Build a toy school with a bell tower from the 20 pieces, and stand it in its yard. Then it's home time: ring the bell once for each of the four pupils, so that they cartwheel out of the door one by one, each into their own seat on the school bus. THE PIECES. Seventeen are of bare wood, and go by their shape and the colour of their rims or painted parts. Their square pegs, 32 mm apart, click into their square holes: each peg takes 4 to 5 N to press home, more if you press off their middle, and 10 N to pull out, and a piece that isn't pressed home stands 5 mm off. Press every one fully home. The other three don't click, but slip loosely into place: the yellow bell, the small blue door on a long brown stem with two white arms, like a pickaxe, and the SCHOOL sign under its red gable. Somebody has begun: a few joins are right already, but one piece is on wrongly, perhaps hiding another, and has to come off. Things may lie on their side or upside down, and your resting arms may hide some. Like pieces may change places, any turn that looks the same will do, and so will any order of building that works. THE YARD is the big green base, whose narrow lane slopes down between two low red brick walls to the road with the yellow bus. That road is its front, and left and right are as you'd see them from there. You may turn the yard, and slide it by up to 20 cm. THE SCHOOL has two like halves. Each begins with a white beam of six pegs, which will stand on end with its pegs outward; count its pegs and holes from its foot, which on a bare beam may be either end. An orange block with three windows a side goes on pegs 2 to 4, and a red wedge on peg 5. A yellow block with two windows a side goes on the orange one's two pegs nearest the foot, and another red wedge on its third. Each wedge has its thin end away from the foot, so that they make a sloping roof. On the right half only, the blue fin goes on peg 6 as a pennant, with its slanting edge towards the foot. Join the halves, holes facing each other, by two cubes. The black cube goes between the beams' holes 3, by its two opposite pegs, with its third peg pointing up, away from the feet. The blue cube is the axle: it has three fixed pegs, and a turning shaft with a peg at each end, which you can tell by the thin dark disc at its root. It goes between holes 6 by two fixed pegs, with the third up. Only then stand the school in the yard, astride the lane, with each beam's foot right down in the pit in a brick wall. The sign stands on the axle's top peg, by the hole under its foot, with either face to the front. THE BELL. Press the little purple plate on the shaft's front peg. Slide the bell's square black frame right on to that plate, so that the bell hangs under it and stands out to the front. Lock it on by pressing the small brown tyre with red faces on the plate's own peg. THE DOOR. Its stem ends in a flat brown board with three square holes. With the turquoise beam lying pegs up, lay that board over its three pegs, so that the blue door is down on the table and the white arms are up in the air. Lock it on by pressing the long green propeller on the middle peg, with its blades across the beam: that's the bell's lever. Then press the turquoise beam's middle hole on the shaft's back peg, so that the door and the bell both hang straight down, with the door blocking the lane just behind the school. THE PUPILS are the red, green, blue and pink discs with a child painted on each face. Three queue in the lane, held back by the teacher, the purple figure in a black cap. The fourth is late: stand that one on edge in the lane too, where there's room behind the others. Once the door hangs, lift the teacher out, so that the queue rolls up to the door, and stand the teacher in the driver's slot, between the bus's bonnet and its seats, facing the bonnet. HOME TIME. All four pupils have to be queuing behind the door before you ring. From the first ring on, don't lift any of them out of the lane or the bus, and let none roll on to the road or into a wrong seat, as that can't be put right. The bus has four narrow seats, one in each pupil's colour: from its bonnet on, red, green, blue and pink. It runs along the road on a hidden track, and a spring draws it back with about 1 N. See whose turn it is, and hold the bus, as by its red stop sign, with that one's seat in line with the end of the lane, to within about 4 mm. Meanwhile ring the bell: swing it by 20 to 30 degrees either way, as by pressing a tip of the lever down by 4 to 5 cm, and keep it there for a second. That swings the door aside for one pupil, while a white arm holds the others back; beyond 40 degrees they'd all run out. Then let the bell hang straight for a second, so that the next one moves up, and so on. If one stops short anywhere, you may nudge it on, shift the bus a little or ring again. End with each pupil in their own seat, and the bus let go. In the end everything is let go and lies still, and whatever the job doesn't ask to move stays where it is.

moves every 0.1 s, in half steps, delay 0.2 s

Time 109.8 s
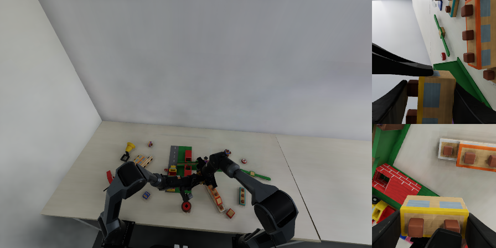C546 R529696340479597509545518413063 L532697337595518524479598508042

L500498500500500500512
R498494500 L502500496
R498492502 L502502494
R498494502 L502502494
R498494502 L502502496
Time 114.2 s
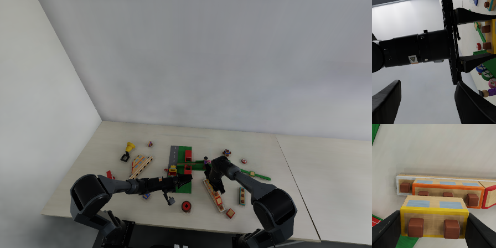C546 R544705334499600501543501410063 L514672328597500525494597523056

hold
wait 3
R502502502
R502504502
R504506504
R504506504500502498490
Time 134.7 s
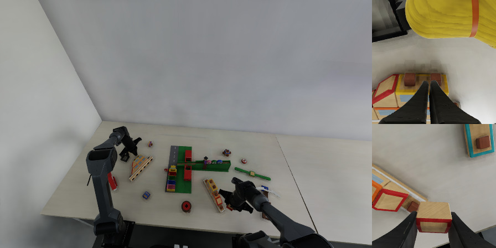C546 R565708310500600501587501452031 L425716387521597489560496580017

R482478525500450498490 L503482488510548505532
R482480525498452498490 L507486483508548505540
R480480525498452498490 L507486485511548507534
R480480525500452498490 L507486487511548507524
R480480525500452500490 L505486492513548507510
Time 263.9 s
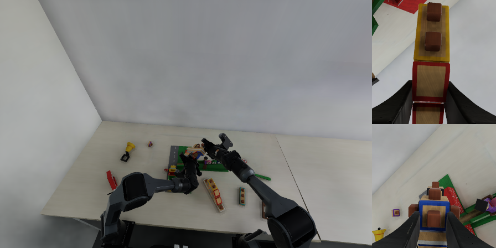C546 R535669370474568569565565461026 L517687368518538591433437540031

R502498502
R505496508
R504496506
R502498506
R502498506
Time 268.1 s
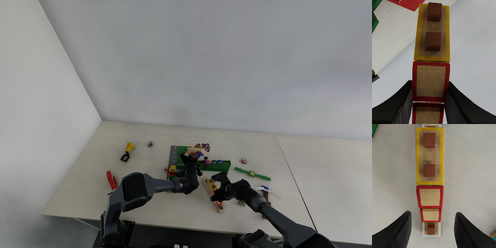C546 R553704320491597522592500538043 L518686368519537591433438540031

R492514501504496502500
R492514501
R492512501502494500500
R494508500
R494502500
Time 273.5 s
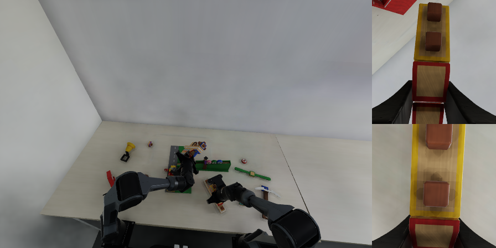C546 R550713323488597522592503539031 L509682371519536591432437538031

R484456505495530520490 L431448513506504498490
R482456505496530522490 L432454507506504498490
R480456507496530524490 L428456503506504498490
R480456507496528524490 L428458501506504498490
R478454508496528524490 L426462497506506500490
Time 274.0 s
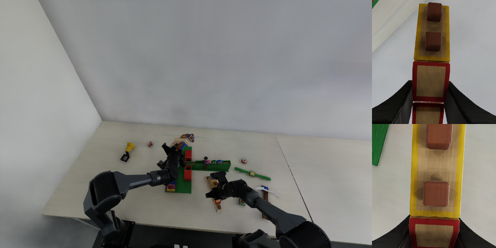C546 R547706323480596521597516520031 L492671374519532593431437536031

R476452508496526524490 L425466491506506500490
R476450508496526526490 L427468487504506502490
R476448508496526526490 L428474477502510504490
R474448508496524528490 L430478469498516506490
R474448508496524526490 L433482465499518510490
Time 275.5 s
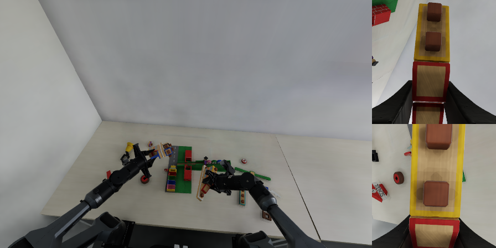C546 R530677326437572529563569464031 L469658351558535573469426560031

R472412500501510536490 L531450458516532499490
R474410498501508536490 L529450458518530499490
R474402496501508538490 L527446454520532499490
R478408496503506536490 L525448458518528497490
R477400494505504538490 L525448454520530497490
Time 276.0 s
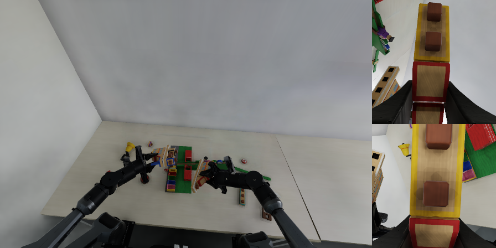C546 R525662328425556535540581456031 L474651343572530563484419557031

R477394492505504540490 L525448452520530495490
R477400490505502536490 L521450456520526495490
R477402488504500534490 L519452461518522495490
R479410485504498532490 L516458469514518495490
R479416483504498530490 L512462473512514495490
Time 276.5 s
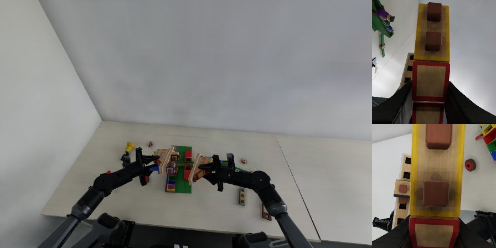C546 R521648328417539539519587454031 L477645335581525553494414550031

R481422483506498526490 L512466477510514495490
R485436485507496520490 L511470481510512493490
R481450487507496514490 L509472485508508493490
R477460488507496510490 L507474487506506494490
R475464490507498508490 L507478489504506494490
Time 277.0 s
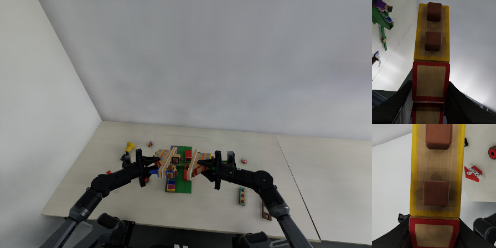C546 R518640327413529539508588453031 L478643333583523550496411546031

R480466495507500508490 L507478489502506494490
R482468497507500508490 L507480489502506494490
R480468497507500508490 L505482492502504496490
R482470499507498508490 L504486494
R490470499507498508490 L502492498
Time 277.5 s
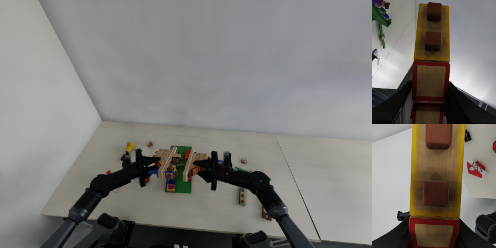C546 R514639326412527539507588454031 L478641332585521549496411545031

R494470498506498506490
R496470496506498506490
R498472498506500506490
R498472496506498506490
R498476496506498504490
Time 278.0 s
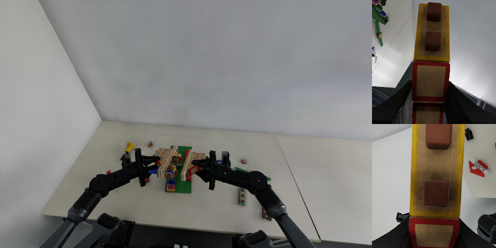C546 R513638327412526539506588454031 L478640332585520549495411545031

R498482496
R500490494
R500496494
R500498496
hold
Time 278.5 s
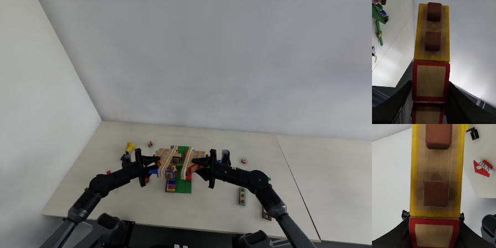C546 R513636327411524539505590456031 L478640332585520549495411545031

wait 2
R498502498
R494502498
R490504499
R490504501
R490504503
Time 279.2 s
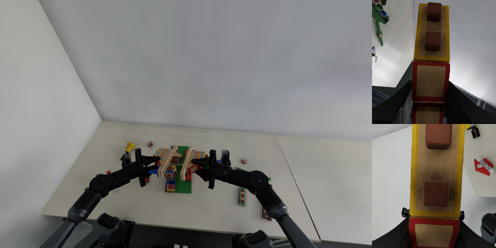C546 R511635326411524538505590457031 L478640332585520549495411545031

R492506505
R494506506
R498506506
R500506506
R500508506
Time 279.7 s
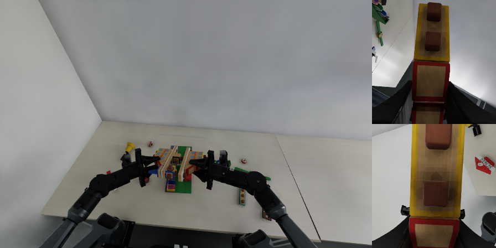C546 R510635325410523538505590457031 L478640332585520549495411545031

R500508506
R500506506
R500506504
R500506502
R500504502
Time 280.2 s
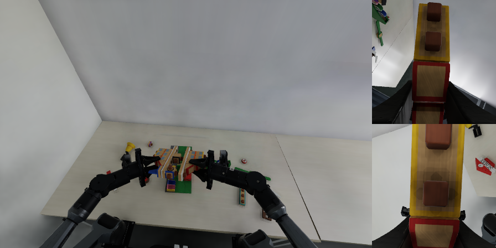C546 R510635326411523539505590457031 L478640332585520549495411545031

R500504502
hold
hold
hold
hold
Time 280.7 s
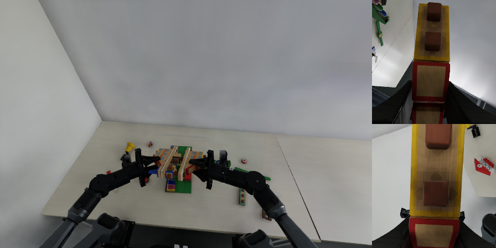C546 R510636326411524539505590456031 L478640332585520549495411545031

R498500502
R496500502
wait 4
R498496502
R496496504
R498496502
R498494502
R500494500
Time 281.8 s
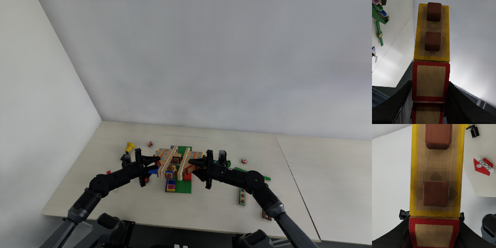C546 R509637327411524539505589455031 L478640332585520549495411545031

R500494500
R500496500
hold
hold
hold
hold
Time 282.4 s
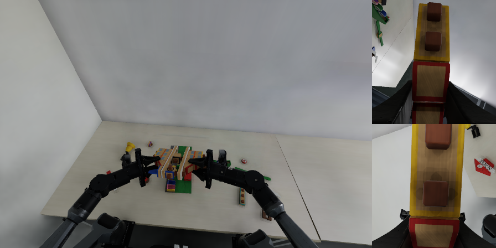C546 R509636327411524539505590456031 L478640332585520549495411545031

R498500500
hold
R496500500
R496500500
R494500502
R494502502
R492502501
R492502501
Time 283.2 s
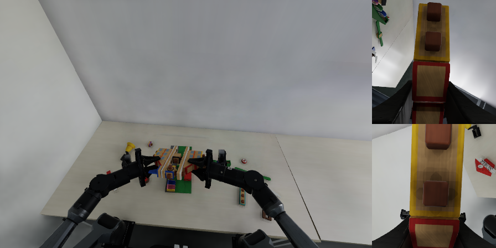C546 R509636327411524539505590456031 L478640332585520549495411545031

R492500501
R492500501
R494500500
R496500500
hold
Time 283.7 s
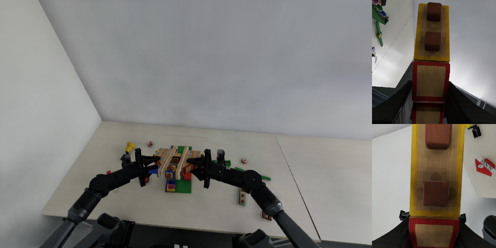C546 R507636327411524539505590456031 L478640332585520549495411545031

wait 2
R496500496500498502506 L504500496500504498490
R492502495 L505498492
R492504495498496502500 L509498487500508498490
R489506491496494500500 L511500485498510498490
R487508489496494500500 L515500481498512498490
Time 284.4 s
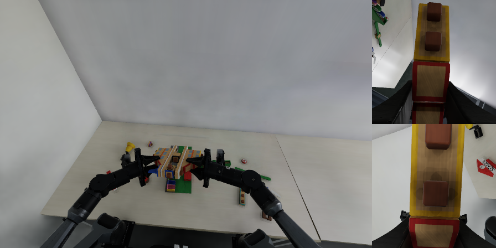C546 R507636328411523540504590457031 L478640332584519550494411545031

R487510489496494500500 L516498477498514498490
R485510489496494500500 L518496475498514498490
R485510487494492498500 L520496471498516496490
R487510487494492498500 L520496471498516496490
R489510487496494498500 L520498473498516498490
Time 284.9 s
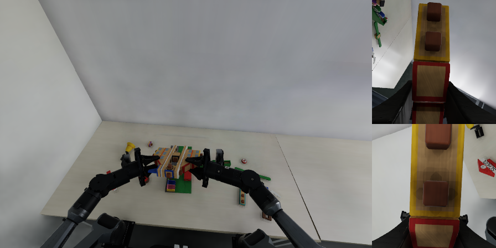C546 R506636328411523539504590457031 L478640332584519550494411545031

R491510487496494500500 L518498475498516498490
R491510487496494500500 L518498475498516496490
R491510487496494498500 L518496473498516496490
R491510489496494498500 L518496473498516496490
R491510489494494500500 L518498475498514498490
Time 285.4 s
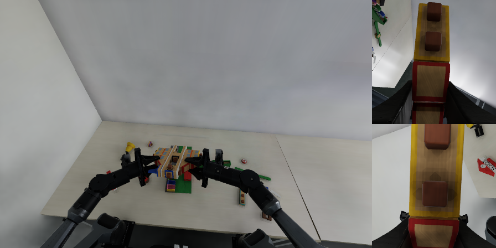C546 R506636328411523539504590457031 L478639332585519550494411544031

R491510489494494500500 L518498475498514498490
R493510488496494498500 L518498475498514496490
R491510489496494498500 L518498475498514496490
R491510489494494500500 L518498475498514498490
R491510489494494500500 L518498475496514498490
R491510489496494498500 L518498475496514496490
R491510489496494498500 L518498475496514496490
R491510489494494500500 L518500475498514498490
R491510489494494500500 L518500475496514496490
R493506492496496500500 L513500483498510498490
R496504494498498500500 L509500487500508498490
R496504494 L509500489500506498490
R498502496 L506500494500504500490
R498500498500500502500 L502500498500502500490
R500498500 L498500502500498500490
R502498500
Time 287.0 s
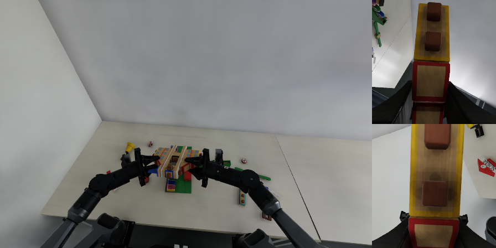C546 R506636328411523539504590457031 L478639332585519550494410544031

R504498500
R506498500
R508498497
R506498498
R506498498
R506498498
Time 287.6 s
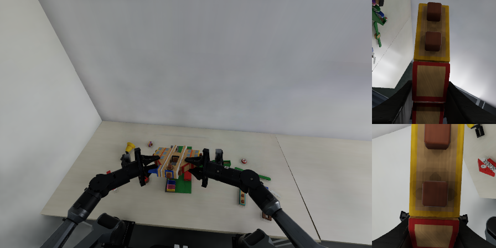C546 R506636328411523539504590457031 L478639332585519550494410544031

R506498498
R506498498
R504498498
R504498500
L496500502
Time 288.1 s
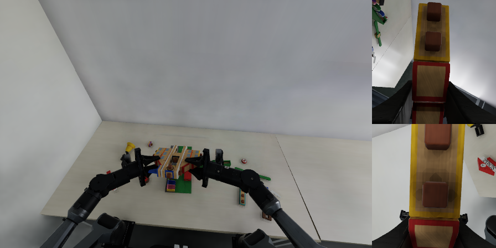C546 R506636328410523538504590457031 L478639332585519549494410544031

L496500502
L496500504
R502498500 L498500502
R500500500 L498500500
hold
R498500500500500502500 L500500500500500500490
R498500500500498500514
R498498500500500500514
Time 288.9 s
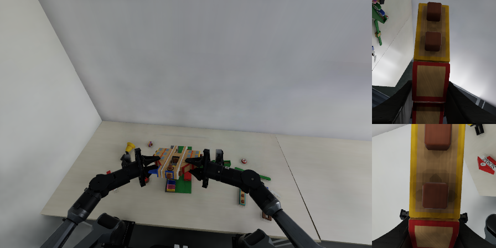C546 R506636327410522538504590457031 L478639332585519549495410544031

R498500500500500500508
R496506500
R496506500
R496506500
R502506502
R508504499
R508504499
R506504498
R504504498
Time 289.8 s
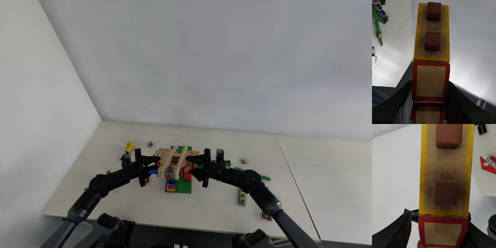C546 R507635328410521539502590457044 L478640332585520549495410544031

R502504496
R502504496
R502504496
R502504496
R502506498
R500506498
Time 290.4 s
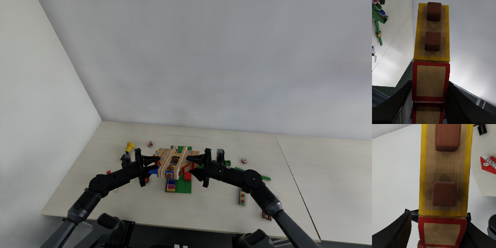C546 R507634327410521539502590457044 L478640332585519549495410544031

R500504500
hold
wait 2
R516494495
R533490490
R554486476
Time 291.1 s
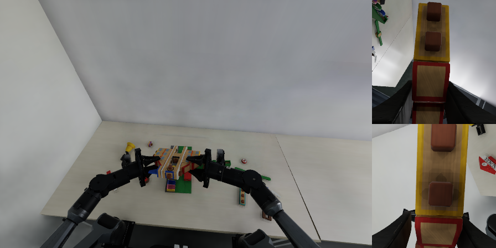C546 R508635327410521539503590457044 L478639332585519549495410544031

R568486467
R548490473
R536472469508496499500 L502502500504504506490
R532452468516498501500 L506504500509506511490
R524454472516498501500 L506502500509506511490
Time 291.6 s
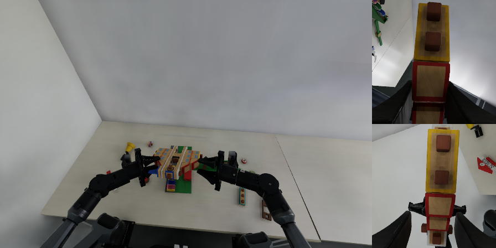C546 R519632323410521539503591458044 L478639332585519549495410544031

R512440471522498500500 L510502499515510517490
R502430470528498500500 L514506499520514525490
R500436476524500500500 L514506499518512523490
R500438474524500500500 L514508499520514527490
R500438472524500502500 L516510499524518530490
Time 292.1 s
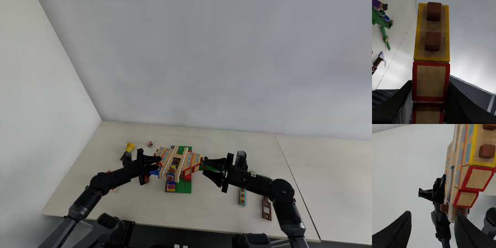C546 R522620316410515541503596472044 L480641332585525546508407535031

R499454480518500501500 L516510501528520534490
R499472490510500501500 L518512501531522536490
R500484496 L516514503531522536490
R500492500 L516512503531522536490
R500492500 L514512503531524536490
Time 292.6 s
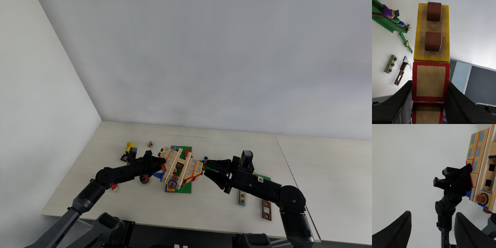C546 R522613312410511541504598483044 L483644332584537539533407517031

R500492500 L514514505532524534490
R500492502 L512514505532524534490
R500494502 L513514507532524534490
R500496502 L513512507532524534490
L511512509532524534490
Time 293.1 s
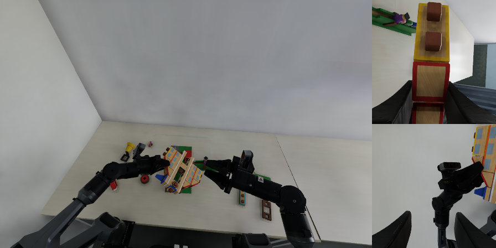C546 R522612311409510541504599483044 L487648332580550533555417492031

L511514509532524532490
L509514511532526532490
L509514513534526532490
L509512513534526532490
L509512513534526532490
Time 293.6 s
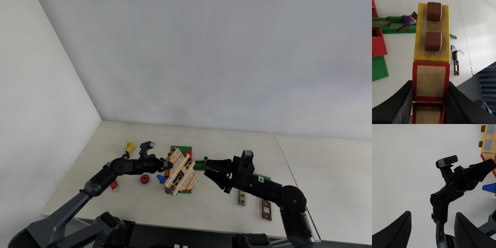C546 R522612311409510541503599483044 L489652333574561528567435465031

L509514513534526532490
L507514516534528532490
L507514518534528530490
L507514518534528530490
L507514518534528530490
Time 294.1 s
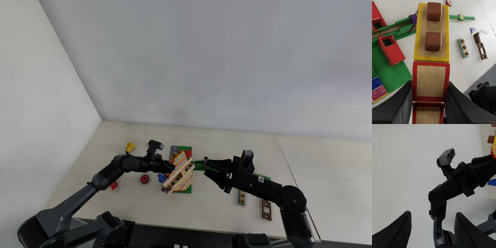C546 R522612311409510541503599484044 L491656335566571527569459440031

L507512520532530530490
L505512520532530532490
L505512520534530532490
L505514520534530530490
L506514522534532530490
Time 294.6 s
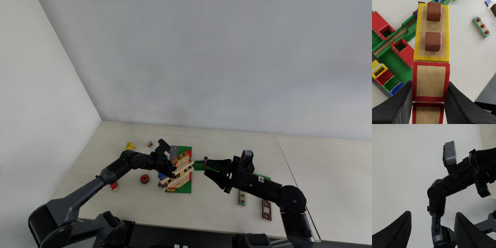C546 R522612312409510541503599484044 L492660336556579527559484421031

L506512522532532530490
L506512522532532530490
L506512524532532530490
L506512524532534530490
L506512524532534530490
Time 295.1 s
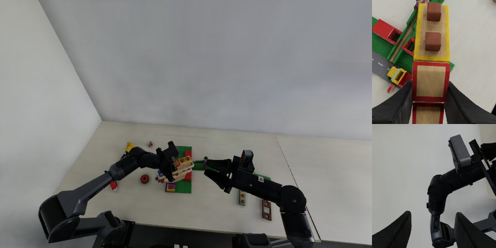C546 R522612312409510541503599484044 L494665339546584528540509409031

L506512524532534530490
L506512526532534530490
L506510526532536532490
L508510526532536532490
L506508526532536532490
